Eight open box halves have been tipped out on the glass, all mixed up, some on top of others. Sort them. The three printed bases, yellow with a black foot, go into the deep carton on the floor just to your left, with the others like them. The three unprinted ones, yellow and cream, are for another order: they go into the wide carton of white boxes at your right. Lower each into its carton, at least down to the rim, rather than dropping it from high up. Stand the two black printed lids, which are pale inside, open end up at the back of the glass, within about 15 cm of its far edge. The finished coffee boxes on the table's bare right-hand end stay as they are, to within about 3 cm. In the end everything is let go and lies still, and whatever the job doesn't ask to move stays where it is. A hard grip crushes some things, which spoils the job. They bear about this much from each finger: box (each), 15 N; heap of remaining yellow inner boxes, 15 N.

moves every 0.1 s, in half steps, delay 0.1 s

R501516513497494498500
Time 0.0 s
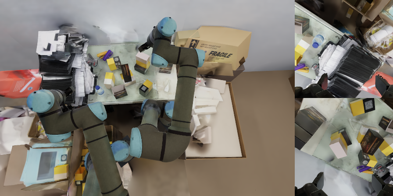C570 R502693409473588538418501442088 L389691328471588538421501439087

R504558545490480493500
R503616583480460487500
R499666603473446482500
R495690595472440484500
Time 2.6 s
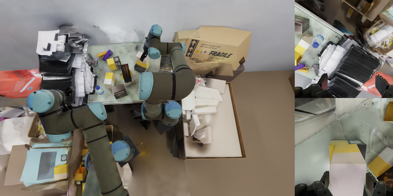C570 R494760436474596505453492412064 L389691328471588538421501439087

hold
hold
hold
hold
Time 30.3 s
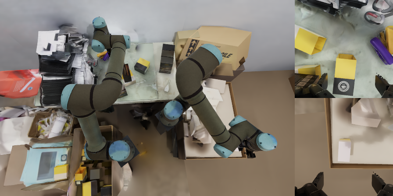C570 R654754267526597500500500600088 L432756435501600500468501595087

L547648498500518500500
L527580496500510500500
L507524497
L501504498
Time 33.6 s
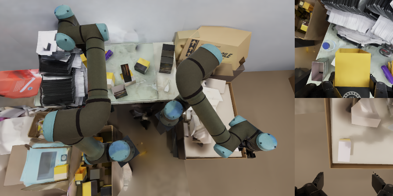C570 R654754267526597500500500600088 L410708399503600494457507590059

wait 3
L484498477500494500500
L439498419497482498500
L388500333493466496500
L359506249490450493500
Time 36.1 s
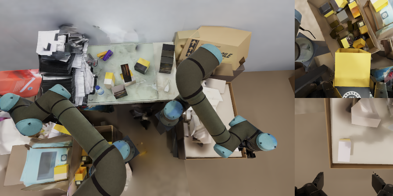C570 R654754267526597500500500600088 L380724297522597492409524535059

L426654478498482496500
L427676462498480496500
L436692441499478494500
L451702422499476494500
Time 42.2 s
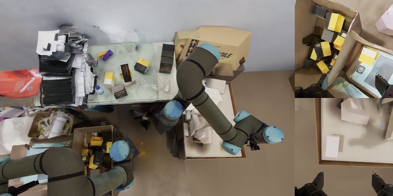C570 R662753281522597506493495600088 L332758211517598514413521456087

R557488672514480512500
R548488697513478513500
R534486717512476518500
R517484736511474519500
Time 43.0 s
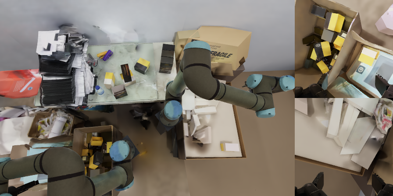C570 R670748360496597523467477591088 L332758211517598514413521456087

R387480763497470527500
R358480752494470527500
R334480738490470527500
R311478718486470524500
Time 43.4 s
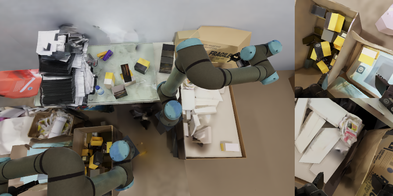C570 R648744408475595518454473584088 L332758211517598514413521456087

R292478696484470521500
R281478669482470517500
R275480642480472516500
R275482616480474513500
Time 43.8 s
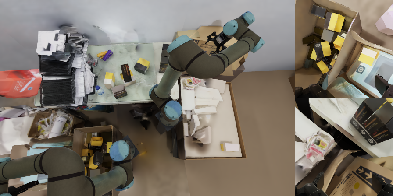C570 R610740442461592501442474577088 L332758211517598514413521456087

R279482592479476510500
R292482569481476507500
R308484548482478505500
R329488531483482503500
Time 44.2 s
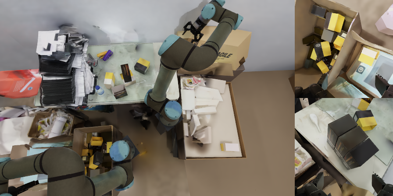C570 R571736459457589483431480570088 L332758211517598514413521456087

R354490519484486502500
R382490511487488501500
R413492505490490501500
R447496504494494501500
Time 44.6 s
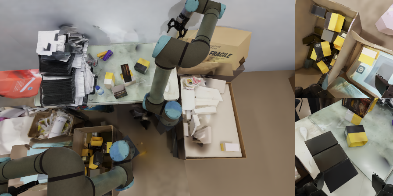C570 R543734462458586470425486564088 L332758211517598514413521456087

R477500502
R496500499
hold
hold
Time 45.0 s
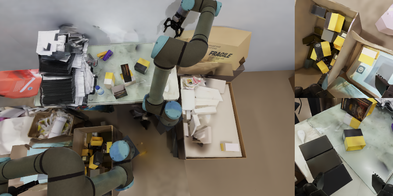C570 R541733462458586469424486564088 L332758211517598514413521456087

hold
R500500500500500500460
R500500500500500500460
R500500500500500500460
R500500500500500500460
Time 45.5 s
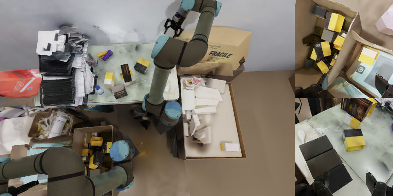C570 R541733462458585469424486564062 L332758211517598514413521456087

R500500500500500500472
R500500500500500500478
R500500500500500500493
hold
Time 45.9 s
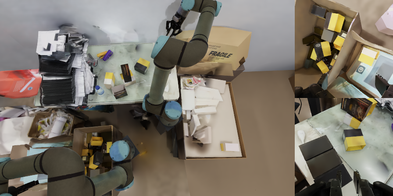C570 R541733462458585469424486564026 L332758211517598514413521456087

hold
R471528505497496501500
R394600512489488498500
R299690504481478497500
R340650495483482496500
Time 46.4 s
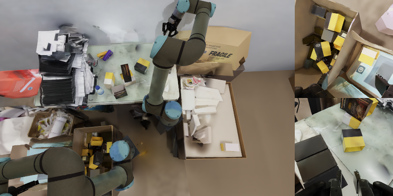C570 R529744464460585464421489561026 L332758211517598514413521456087

R323664467482480495500
R323666446483480493500
R345644448484482495500
R415582461492490497500
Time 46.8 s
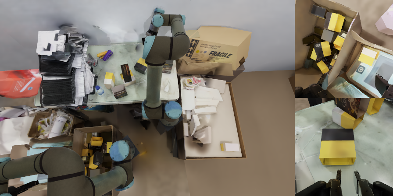C570 R496775457469581450414498550026 L332758211517598514413521456087

R471528486
R479524488
hold
hold
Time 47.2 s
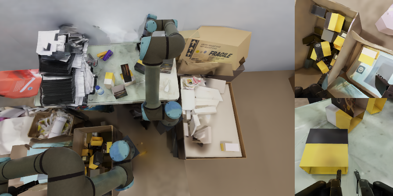C570 R489782454471580447412500548026 L332758211517598514413521456087

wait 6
R492520490499500497500
R479554467496500492500
R474568456494498491500
R482544469496498495500
R495514489
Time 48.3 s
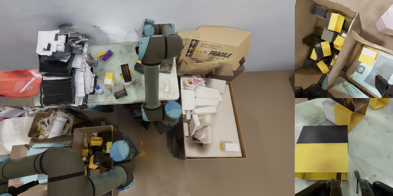C570 R486790449474580445412504547026 L332758211517598514413521456087

hold
hold
hold
R498498499500500500475
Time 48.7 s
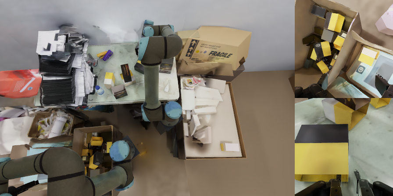C570 R486791448475580445412504547026 L332758211517598514413521456087

R498498499500500500475
R500498500500500500476
R500500500500500500493
hold
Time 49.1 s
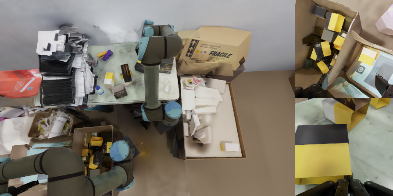C570 R485791448475580445412504547002 L332758211517598514413521456087

hold
R503474499
R508406496
R514324485
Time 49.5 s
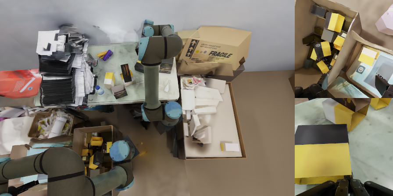C570 R486788448475579445412505547002 L332758211517598514413521456087

R520274470
R520282456
R514344461
R507426478
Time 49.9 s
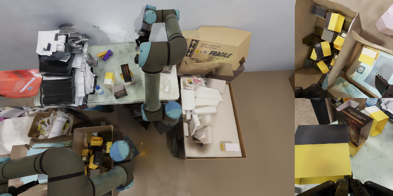C570 R488752442475580445412504547002 L332758211517598514413521456087

R503484495
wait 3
R492500497501498498499
R468496484501494496499
R433490460504490491499
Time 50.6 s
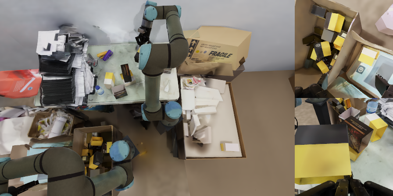C570 R488746440476580445411505546002 L332758211517598514413521456087

R400484437509484487499
R377480414513480484499
R358476392517476482499
R348472367519474482499
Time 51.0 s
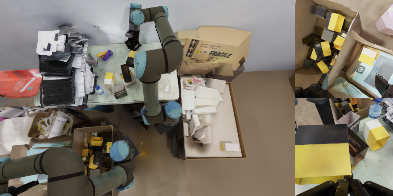C570 R470743428488584448408510537002 L332758211517598514413521456086

R348470345521472483499
R356468326524472485499
R367466312527474489499
R384466302529474493499
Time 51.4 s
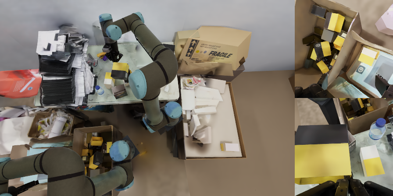C570 R443738400506591460404516523002 L332758211517598514413521456086

R404466300527476496499
R425468305524476499499
R444470319522480503499
R461474338519482503499
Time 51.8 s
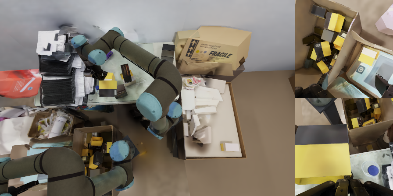C570 R426732364513597477402515510002 L332758211517598514413521456086

R474478365517486504499
R486482397511490505499
R493490438507494504499
R499496473
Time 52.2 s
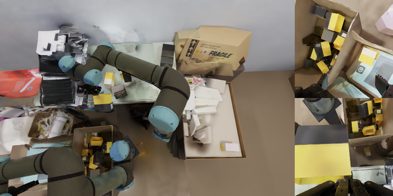C570 R421728341511599487401512503002 L332758211517598514413521456086

R499500494
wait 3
R491508499
R467532492
R436572481503496502499
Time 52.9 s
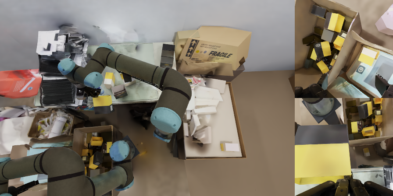C570 R420729338511599488401511502002 L332758211517598514413521456086

R404612468506494502499
R389650451508492503499
R380680431507494504499
R385704410506492506499
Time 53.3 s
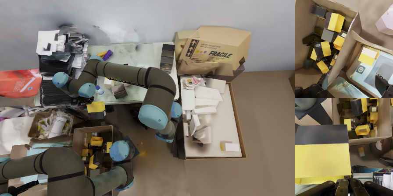C570 R403750332509599492400509499002 L332758211517598514413521456086

R397722391506492506499
R417730378507492504499
R442728371506492506499
R467716373506492506499
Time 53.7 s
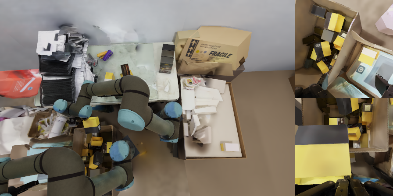C570 R385789312505600497400505495002 L332758211517598514413521456086

R488696380504492508499
R502666398504494505499
R511628421
R510580452
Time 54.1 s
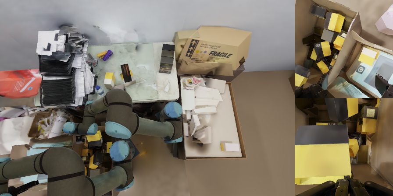C570 R382823292501600500400501490002 L332758211517598514413521456086

R505536477
R502510494
hold
hold
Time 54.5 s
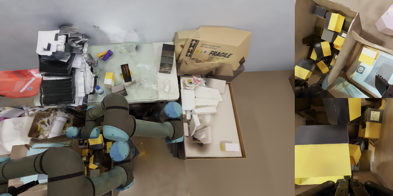C570 R383830288501600500401501490002 L332758211517598514413521456086

hold
R500502500501500503524
R500502500501500503524
R503502499500500500523
R501500498500500500510
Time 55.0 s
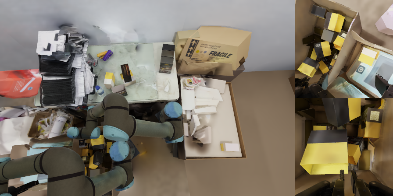C570 R383830288500600500401500490021 L332758211517598514413521456086

hold
hold
hold
hold
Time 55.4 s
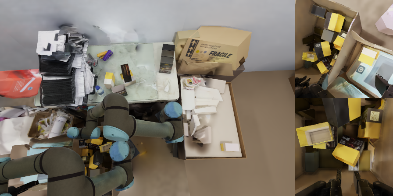C570 R383830287500600500401500490026 L332758211517598514413521456086

R500482512501502498500
R500432540501510498500
R503364579504522498500
R517302612504534498500
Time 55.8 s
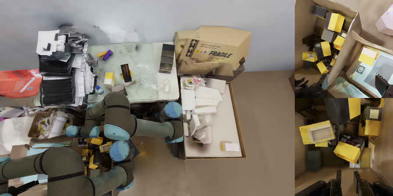C570 R383823292501600501400501494026 L332758211517598514413521456086

R542270628507540497500
R571258633506542499500
R592270623506540499500
R602300603504538498500
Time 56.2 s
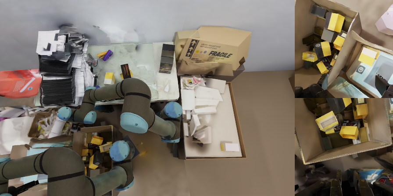C570 R392783314503600504402503518026 L332758211517598514413521456086

R594346576504530498500
R567404547504520498500
R532456521503508499500
R508488506
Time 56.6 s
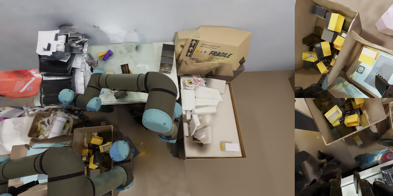C570 R408757327506600505406504535026 L332758211517598514413521456086

hold
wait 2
R510494525500512500500
R542486590504538498500
R589474666509574494500
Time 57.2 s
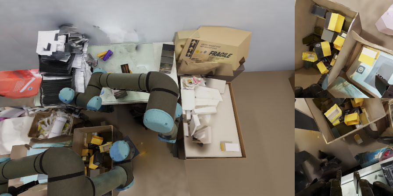C570 R409756330506600505408504539026 L332758211517598514413521456086

R633466712515600491500
R657464709517608489500
R651470667515594491500
R610478606510564492500
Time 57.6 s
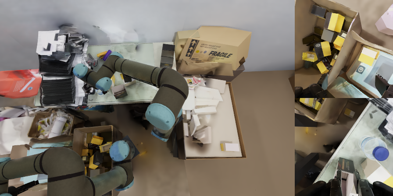C570 R435749368517598508453501588026 L332758211517598514413521456086

R554490545505530496500
R514498512501508498500
hold
hold
